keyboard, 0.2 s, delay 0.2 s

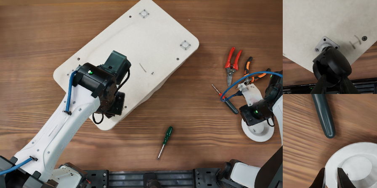R 368 837 182, -2 100 4, 94 0 34, 13. L -109 722 184, -5 100 2, 98 5 -17, 16. Camera 909, -1 95 30, 100 1 0

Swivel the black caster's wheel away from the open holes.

R> d17 f7 s9 e7 x1 L> x1
